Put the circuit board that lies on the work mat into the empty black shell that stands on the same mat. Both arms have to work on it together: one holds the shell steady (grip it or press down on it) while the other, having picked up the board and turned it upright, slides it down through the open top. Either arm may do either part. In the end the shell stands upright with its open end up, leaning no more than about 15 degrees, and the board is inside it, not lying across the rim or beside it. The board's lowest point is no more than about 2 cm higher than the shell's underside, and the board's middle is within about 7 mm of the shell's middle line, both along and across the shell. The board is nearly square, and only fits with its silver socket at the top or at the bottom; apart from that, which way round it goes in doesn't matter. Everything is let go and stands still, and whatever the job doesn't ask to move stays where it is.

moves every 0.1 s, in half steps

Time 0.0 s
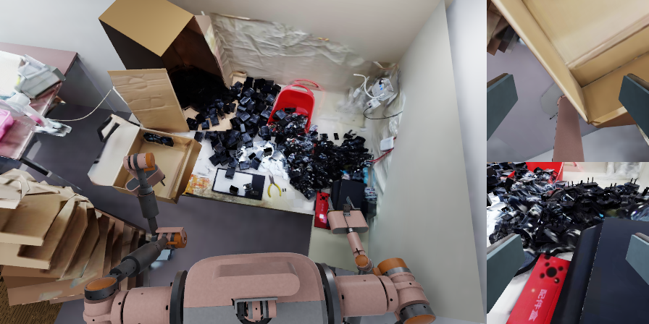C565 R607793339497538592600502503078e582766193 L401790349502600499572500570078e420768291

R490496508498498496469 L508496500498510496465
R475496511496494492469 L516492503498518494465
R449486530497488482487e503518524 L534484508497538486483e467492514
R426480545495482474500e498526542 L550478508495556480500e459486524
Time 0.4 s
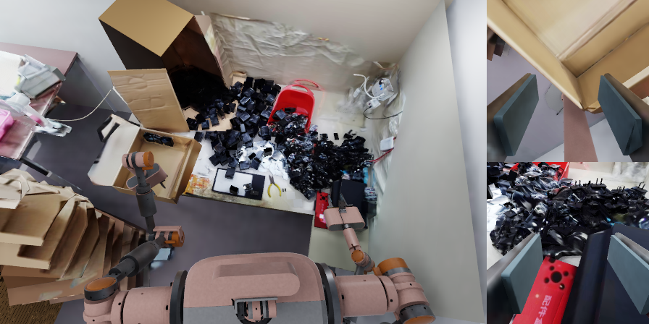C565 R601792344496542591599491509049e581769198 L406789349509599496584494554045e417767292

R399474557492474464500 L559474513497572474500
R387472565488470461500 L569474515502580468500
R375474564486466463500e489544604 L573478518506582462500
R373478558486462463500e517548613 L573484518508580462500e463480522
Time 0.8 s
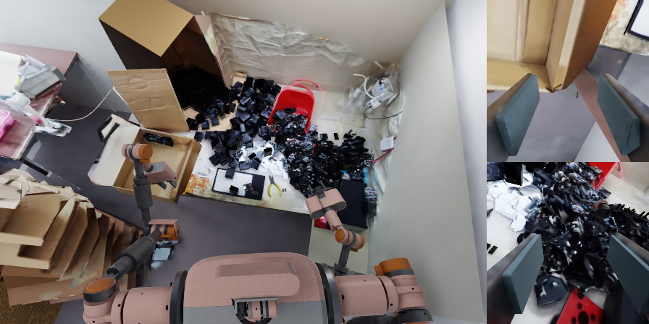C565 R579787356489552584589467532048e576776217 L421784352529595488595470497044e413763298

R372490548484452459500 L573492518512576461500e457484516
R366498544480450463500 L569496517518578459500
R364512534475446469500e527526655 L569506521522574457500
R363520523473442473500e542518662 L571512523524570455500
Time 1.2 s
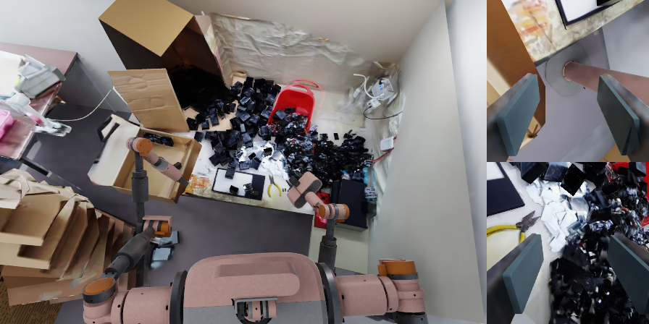C565 R553788364476569568560456566048e578782245 L436784356549585479564449442044e406760301

R373530516471438475500 L573522522528568453500
R375532510471438481500 L573528523530566451500e473486513
R382530504469440488500e515470645 L573532522534560452500e477484513
R390528501468440492500e521460643 L573534522538558450500
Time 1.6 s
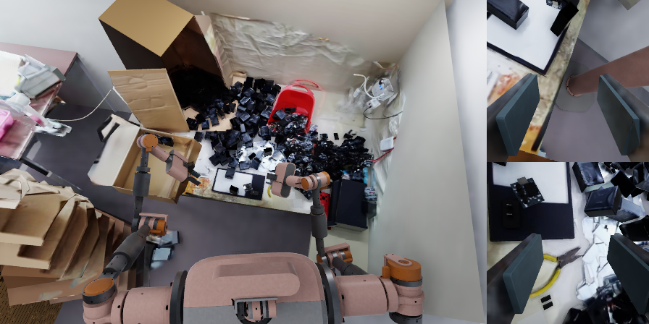C565 R528794366461584538519467593048e581778275 L451789361566570472507457410044e403757303

R410530498466444496500 L583542518541554448500
R418528492462448500500 L591546516543550448500
R421536484462454506500e493442598 L596554503538540456500
R423544482464458508500e496440588 L598558495530530463500
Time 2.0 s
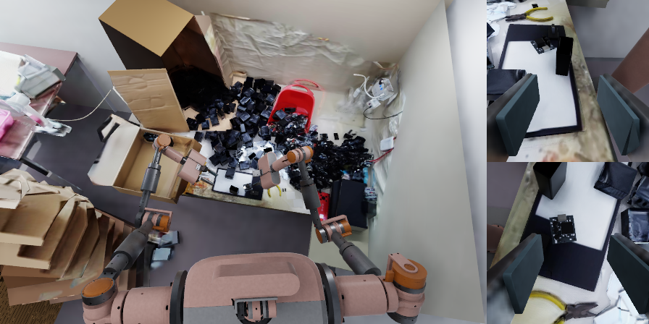C565 R512799364452588500483491598048e580767296 L470799364578554467465493407044e407754307

R453548486476472505500 L573546489517518479500
R471542489486488501500 L545530486504506494500
R482530489494496500500 L524516491e498498502
R490522490e514500507 L512512495e488494505
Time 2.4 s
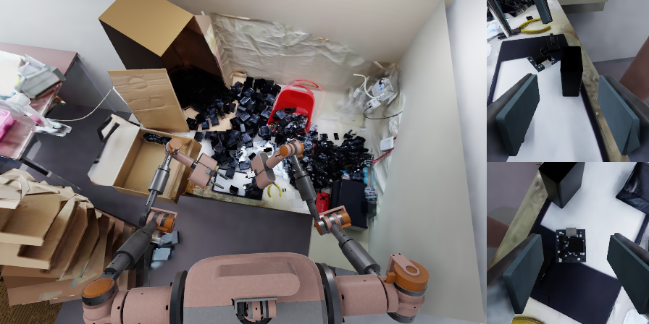C565 R506806363452587488474499597048e579762302 L479804362580549466460501408044e411754307

R494512492e518502505 L502508496
R500510492 L500506498
R498508494
R496508494
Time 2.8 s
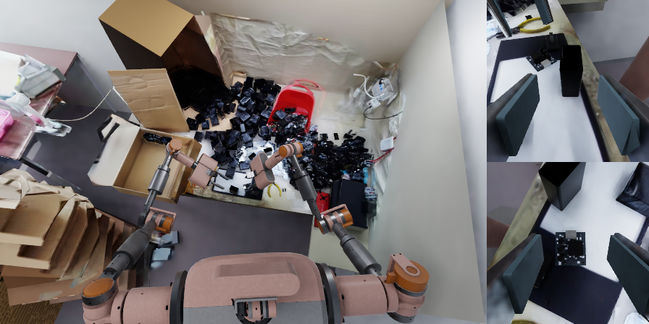C565 R506806363452587488474499597048e581762303 L480805362580550465460500408044e410754307

R496506494
R498506492
R498504494
R498504498
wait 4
R494510496
R488520493500498500500
R482538489
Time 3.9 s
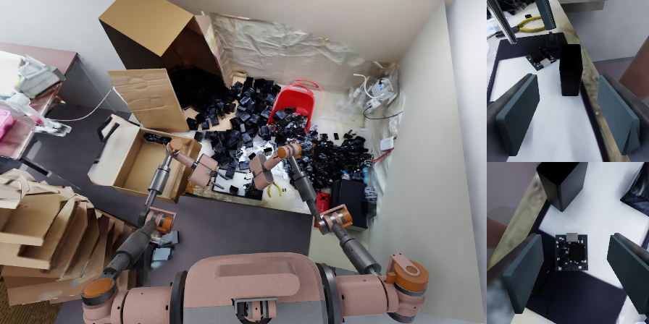C565 R504809363452587488474499596048e581763303 L479805362579550465460500408044e410754307

R479552489e506504498
R482544489e510502502
R490532494
R496520498
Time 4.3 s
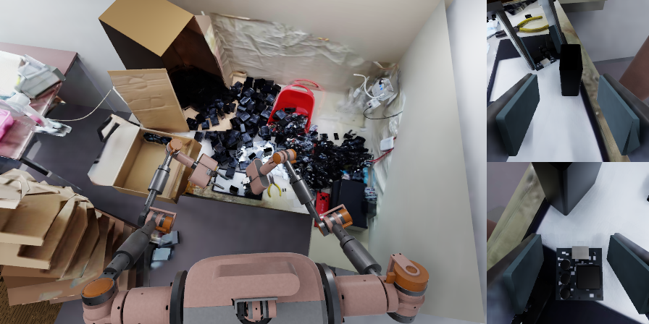C565 R501817360452587487473500596048e581764302 L479805362579550465460500408044e410754307

R496512498
R498504500
Re508498508
Re510498506
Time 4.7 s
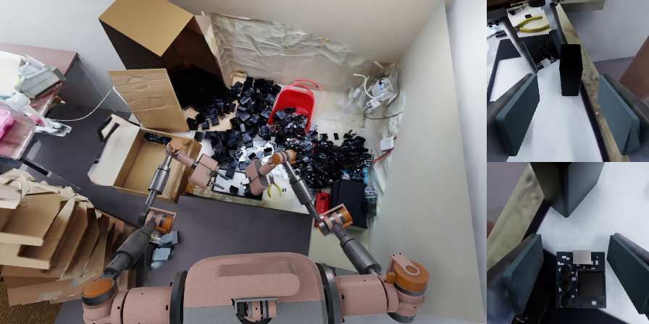C565 R500818360452587487473500596048e581764302 L479805362579550465460500408044e410754307

hold
hold
hold
hold
hold
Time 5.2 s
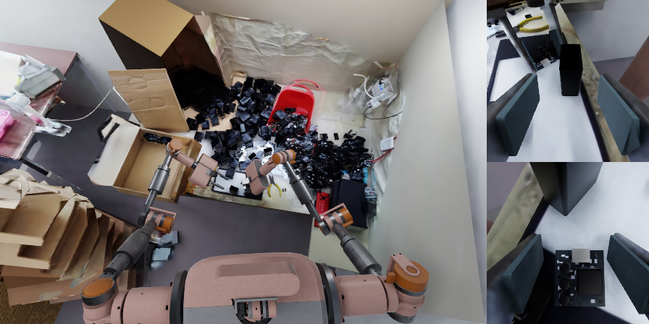C565 R501818360452587487473500596048e582764302 L479805362579550465460500408044e410754307

R500500500500498502477
R500502500500498502477
R500500500500500500491
R500500500500500500492
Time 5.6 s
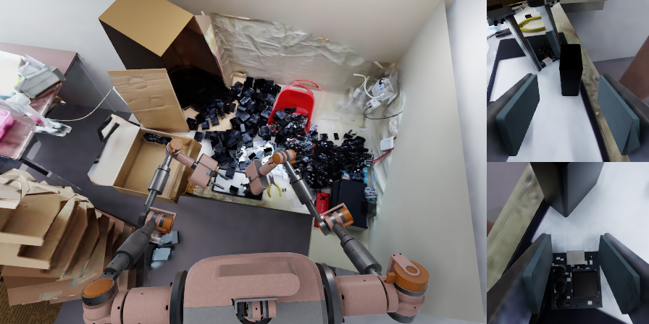C565 R500818360451586487473500596034e582764303 L479805362579550465460500408044e410754307

R500500500500500500492
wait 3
R502496502500502500490
R504492506500506500490
R507492516500516500490
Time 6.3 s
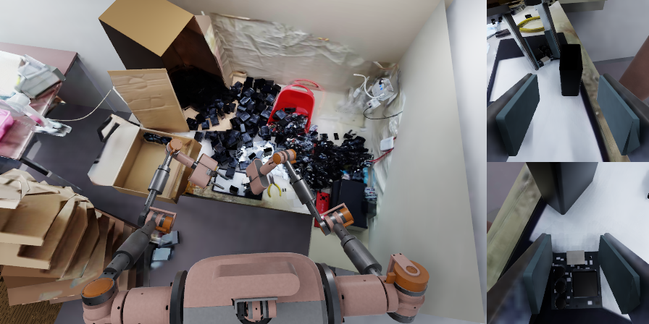C565 R501818361452587488476500597034e583764303 L479805362579550465460500408044e410754307

R511490525500522500490
R513494531500526500490e524506503
R514498535500530500490e528506503
R513502527500530500490
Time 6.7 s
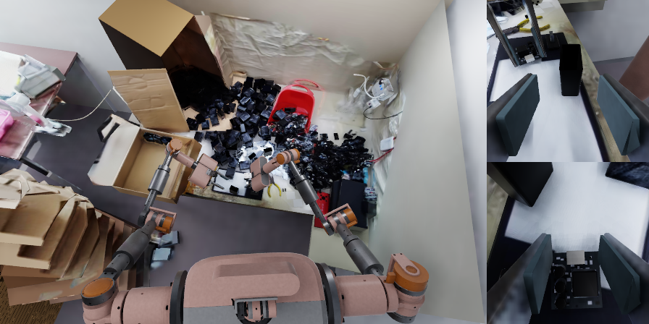C565 R504817368450587498497501600034e586765302 L479805362579550465460500408044e410754307

R509504518500532500490
R504508508502522500490
R502512502502510500490
R500506500e512500503
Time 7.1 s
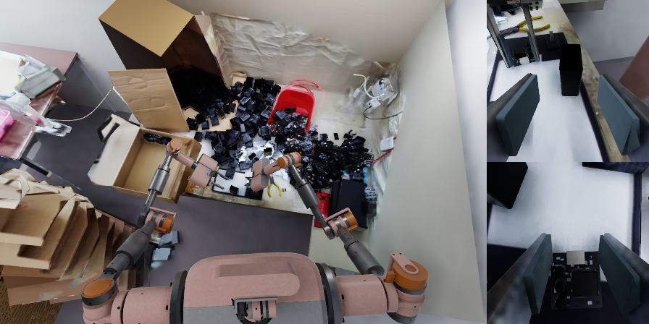C565 R504818369450587505510500599034e587768299 L479805362579550465460500408044e410754307

Re512498507
hold
hold
hold
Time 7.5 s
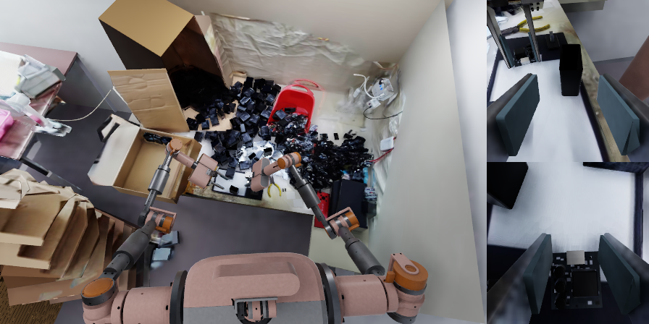C565 R504818369450587505510500599034e589768300 L479805362579550465460500408044e410754307

R500500500500500500520
R500500500500500500520
R500500500500500500508
hold
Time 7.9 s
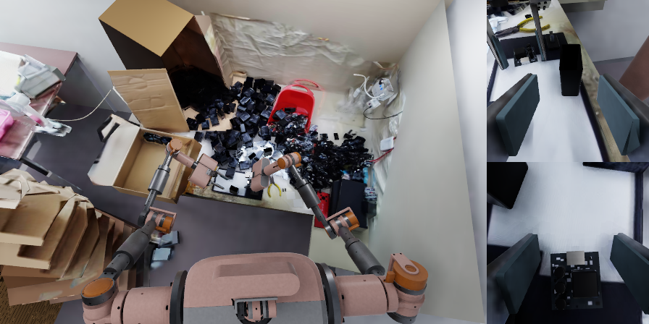C565 R504818369450587505511500599053e589768300 L479805362579550465460500408044e410754307

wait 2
R510496498 L504510496
R522490499500498498500 L510522492498502500500
R540484498500496498500 L525538485
R552482494502494498500 L537552476496500502500
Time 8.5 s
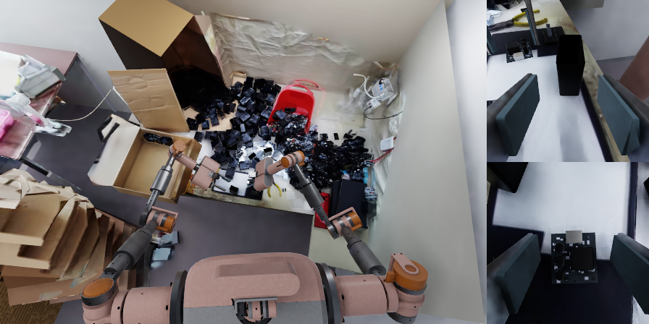C565 R510816369451587505509499600053e592768300 L482810360579550465459499409044e412753308

R538498498 L535538482
R518516499500496498500e522500505 L527526485
R506516498e514496507 L516514491e492502498
R498510498 L510508494e486502499
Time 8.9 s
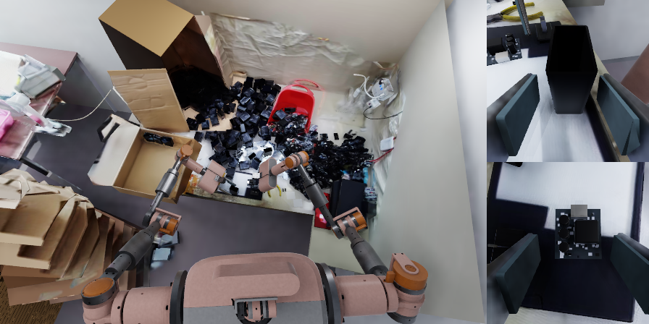C565 R513818368452588503506499600053e596769300 L488815357579550464459499409044e414754307

R500504502 L502506496
hold
hold
hold
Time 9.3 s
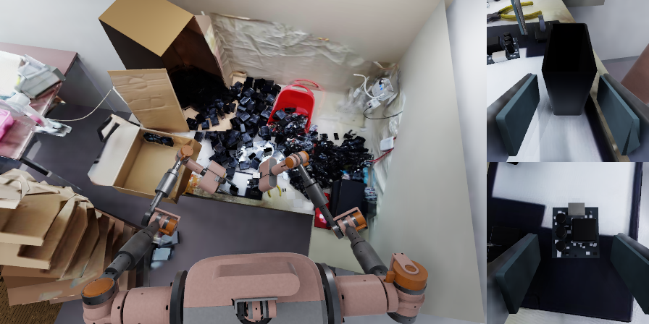C565 R514818368452588504506499600053e596769300 L488816357579550464459499409044e413754307

R498500500500500500473 L500500500500500500472
R500500500500500500473 L500500500500500500472
R500500500500500500489 L500500500500500500489
R500500500500500500492 L500500500500500500493
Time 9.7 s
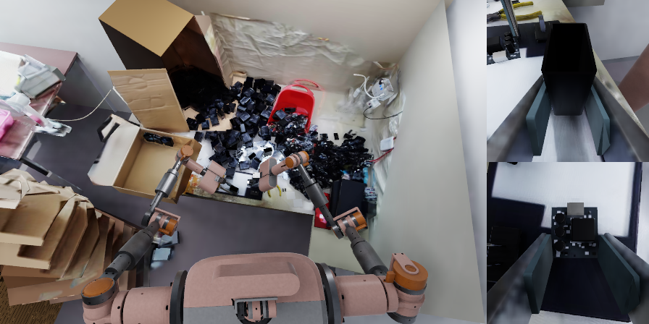C565 R514818368452588504506499600034e596769300 L488816357579550464459499409023e413754307

R500500500500500500493 L500500500500500500493
R500500500500500500493 L500500500500500500493
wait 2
R500498500
R502494500
R506482498
R508472496502500500490
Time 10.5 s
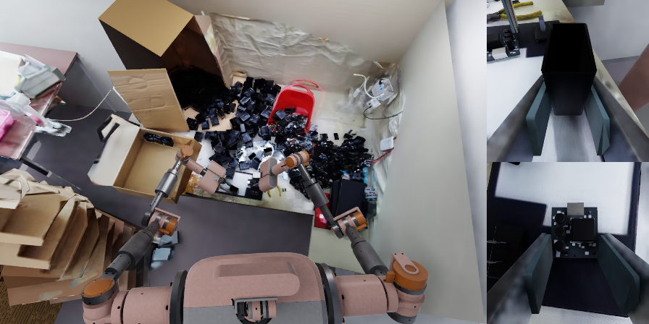C565 R514816368452588504506499600034e597769300 L488816357579550464459499409023e413754307

R508442492516490499490
R509416486528480499490 Le484498503
R493410478546466494490 Le482496503
R479420469561456489490
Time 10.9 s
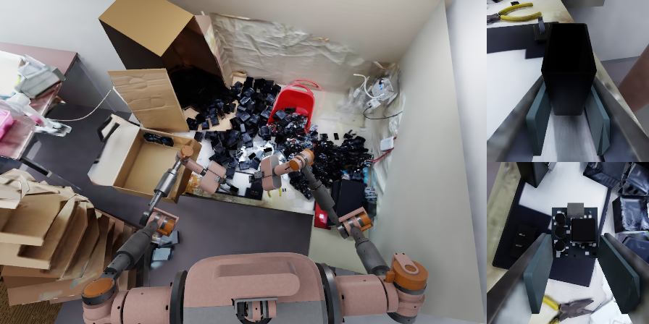C565 R514800366453586518488474596034e602769300 L488816357579550464459499409023e411755307

R468438466567452485490 L500498500500494502490
R461452468567454481490 L502498500500488500490
R461464470565456475490 L500500496502478498490
R461470472563456471490 L500500496502468500490
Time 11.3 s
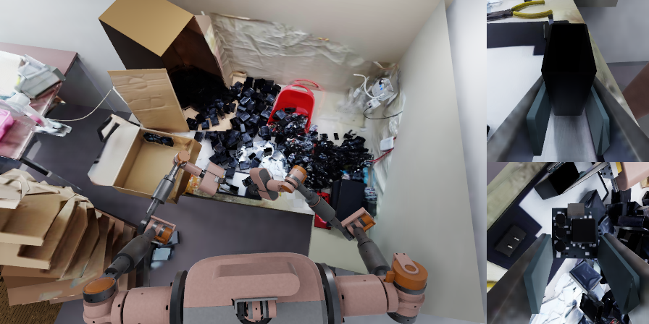C565 R507791359456580542453440565034e606770299 L488815357582551474471498404023e407762299

R463478478564458465490 L500500492502466498504e442566411
R463484480564460463490 L503500488502464498500e450558412
R463490484560462457490 L503502486500464498490
R461494486560464455490 L507500484502464498490
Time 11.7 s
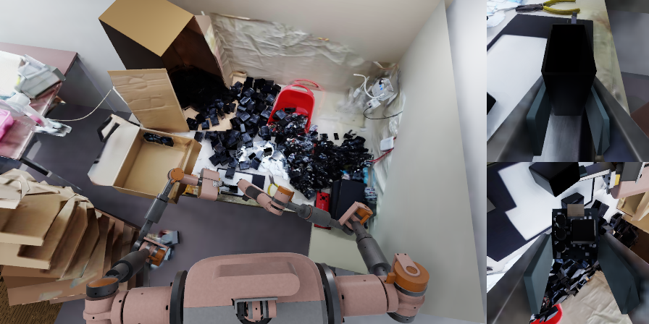C565 R500788357463567564422440518034e604767303 L487815358586551499499498400023e400774280

R461500488558468451490e455508488 L509498484500466498504
R463510488557470447490e447520471 L509500482500468498500
R462520494546478456490 L511500484500478496490
R468532500538482462490 L513500483500488496490
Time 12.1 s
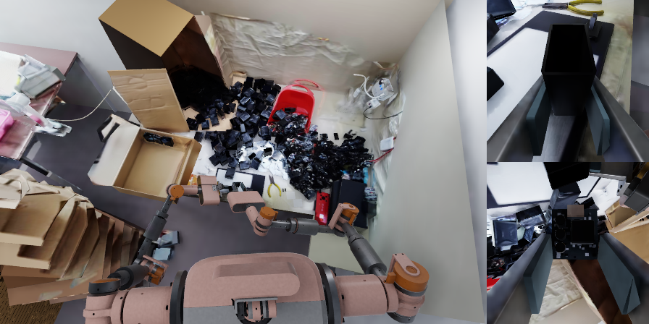C565 R493790356470552580406470483034e596768301 L487815358584551518521499402023e399781266

R482528503521490475490e476522467 L513498487
R492522504508498490490e486528457 L513498487
R498516504 L515498489
R498510502 L515496489
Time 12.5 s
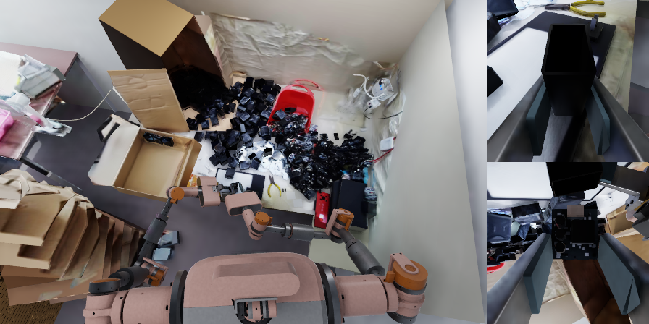C565 R491794357471549582404479479034e593771296 L487815357584550519523499403023e399781264

Re497516472 L508498492
Re497516474 L504498496
L504498498
hold
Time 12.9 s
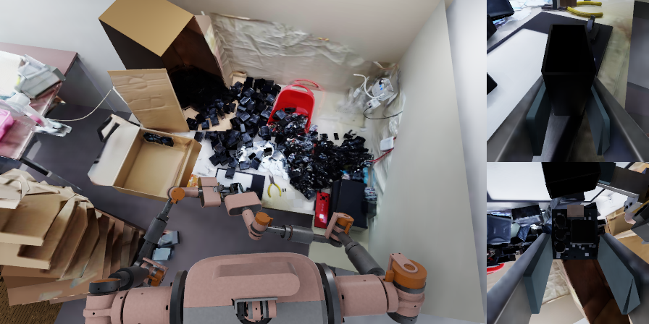C565 R491794357471549582404479479034e593773293 L488815356585550518522499402023e399781264

hold
hold
hold
R498504500
R494508500
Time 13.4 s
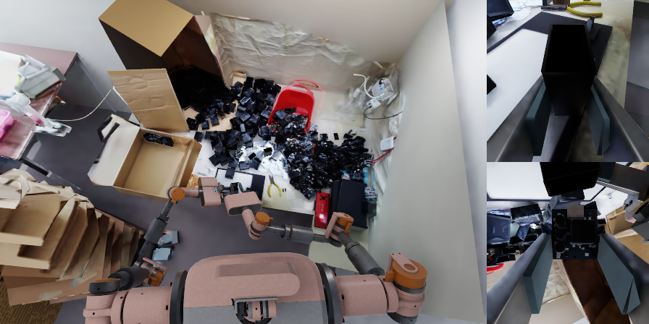C565 R491794357472549583404479479034e593774292 L488815356585550518522499402023e399781264

R494508498502498502490e494522456
R494508498e495530442
R500510498
R500504500
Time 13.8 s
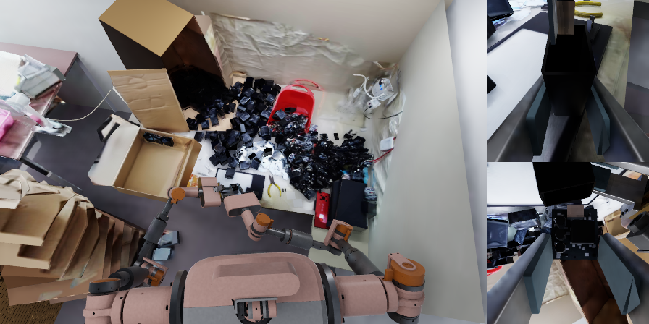C565 R490796356470548583405479478034e592777286 L488815356585550518522499402023e399781264

hold
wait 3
R504510500
R508520500502500502490
R508516500e502522450
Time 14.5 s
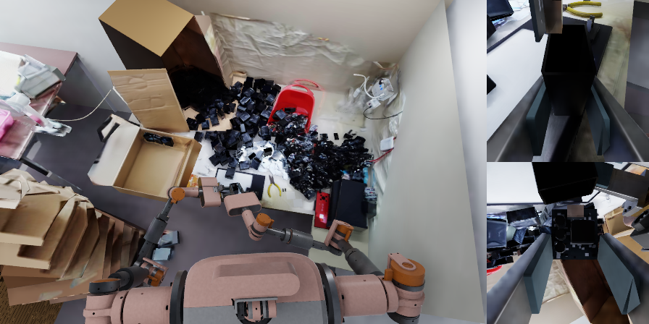C565 R490797357470546583405478477034e592778285 L488815356585550518522499402023e399781264

R512514503e499524442
R508512502498504500490
R502512500500502498490
R494512500503500488490e473504473
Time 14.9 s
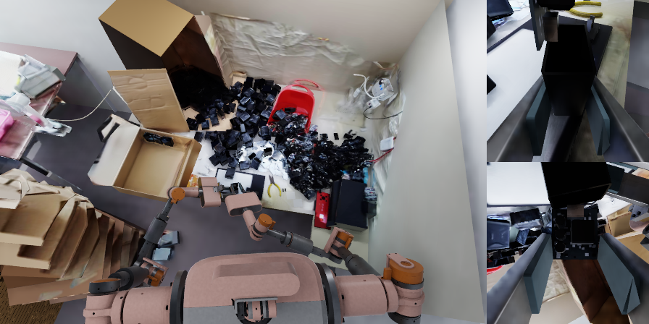C565 R491798358471545584405481477034e591780278 L488815356585550518522499402023e399781264

R490514498505500478490e457504468
R490518496503502478490
R490514496503502482490
R494514496503500488490e473500477
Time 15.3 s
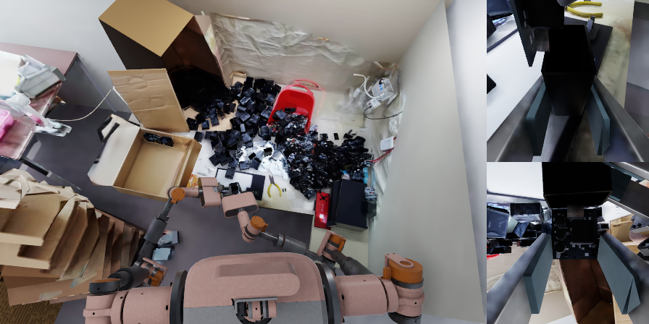C565 R489799358478545586403496477034e584780274 L488815356585550518522498403023e399781264

R496516494500500492490e479504469
R498518494
R500516496
R502514496
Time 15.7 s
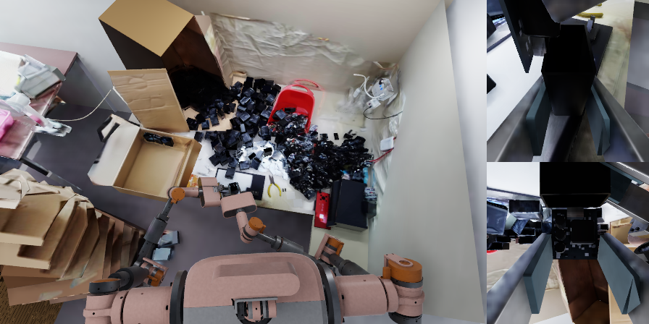C565 R488799359479544587403499477034e582781271 L488815356585550518522498403023e399781264

R502512494e497502488
R502512494e497502488
R502514494
R502514496
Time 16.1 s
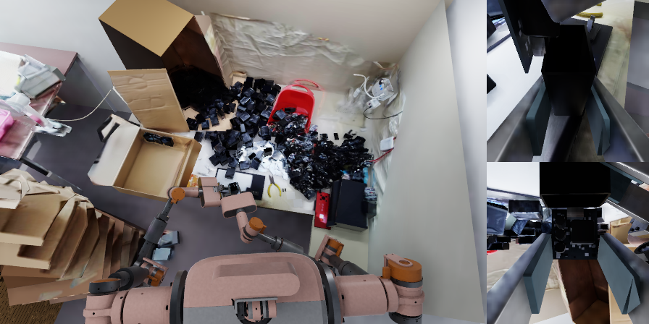C565 R488799359478544587403499477034e582781270 L488815356585550518522498403023e399781264

R502514496
R502512494
R502512494
R500512496
R502512496
R502512494
R502514494
R502514496
R502512494
R502504494
R502496496
R502486496494502508490
R502474496491502514490
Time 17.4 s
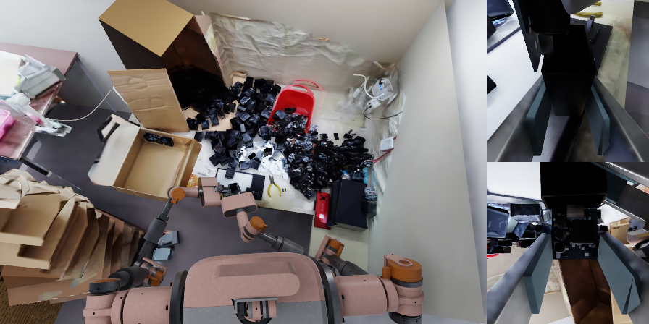C565 R488799358478547585403495478034e582781270 L488815356585550518522499402023e399781264

R504472496491500520490
R504472496491500526490
R504480498491502520490
R504486498493500514490
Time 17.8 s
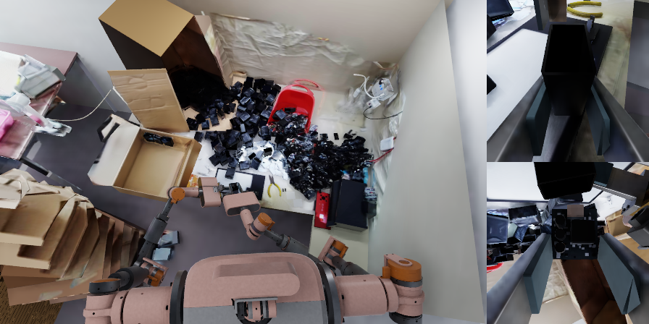C565 R489795357472549582404481479034e584782269 L488815356585550518522499402023e399781264

R502492500498500508490
hold
hold
hold
R500508496
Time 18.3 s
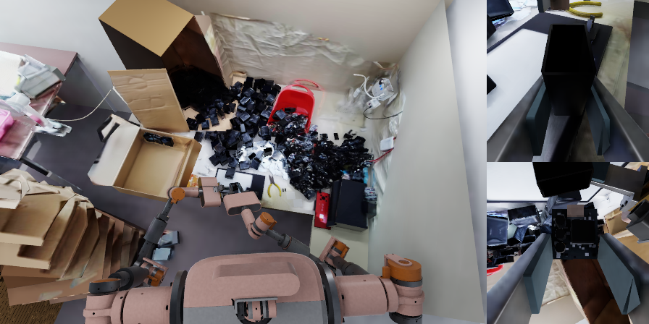C565 R490794357471549582405478479034e585782269 L488815356585550518522499402023e399781264

R500514494
R500516496
R500514498
R500508498
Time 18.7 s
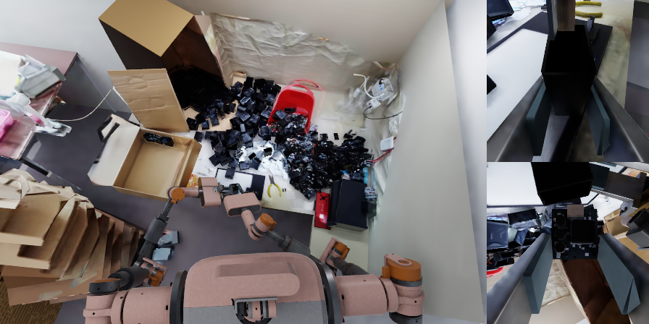C565 R489796356470549582405477479034e586782268 L488815356585550518522499402023e399781264

hold
Re506500508
Re506500508
hold
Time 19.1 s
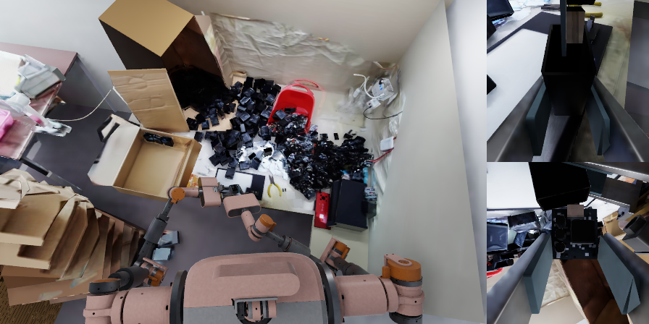C565 R489797355470549582405477479034e586782268 L488815356585550518522499402023e399781264

hold
hold
R502506504
R506512510
R510512508
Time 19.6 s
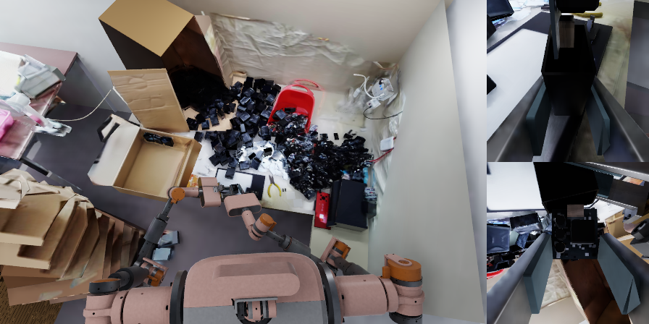C565 R490798356471549582405478479034e587782268 L488815356585550518522499402023e399781264

R510510504
R504510502
R500510504502500496490
R496512502505500486490
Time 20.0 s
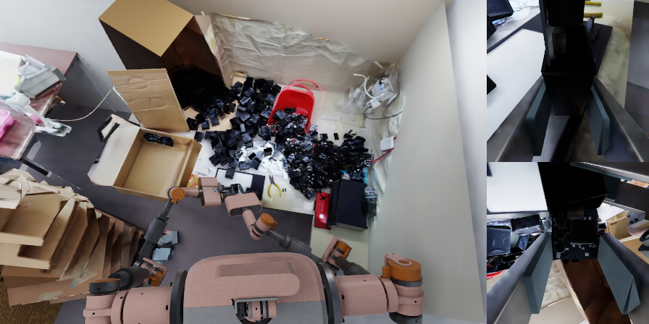C565 R490800357471548583405480478034e587782269 L488815356585550518522499402023e399781264

R490512498505500478490
R490512498505500476490
R492510500505500480490
R494510500503500486490
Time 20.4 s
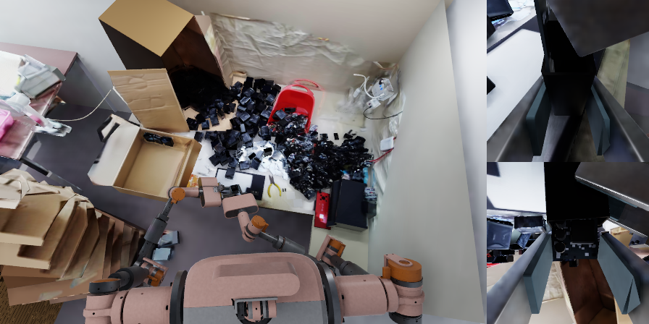C565 R489803357479550584403495478034e583781270 L488815356585550518522498402023e399781264

R496508500502500492490
R498506500
R500506500e495502486
Re495502486
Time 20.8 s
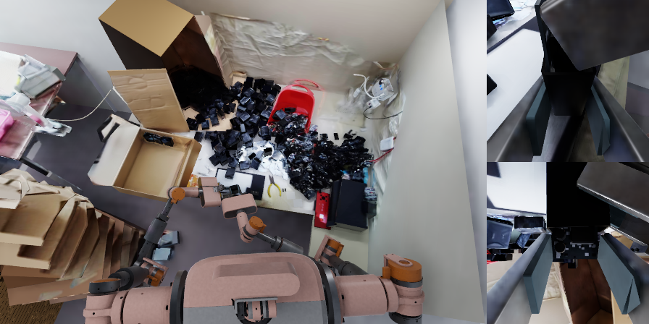C565 R489804357480549585402498478034e581781269 L488815356585550518522498403023e399781264

hold
hold
hold
hold
R500500500500500500514
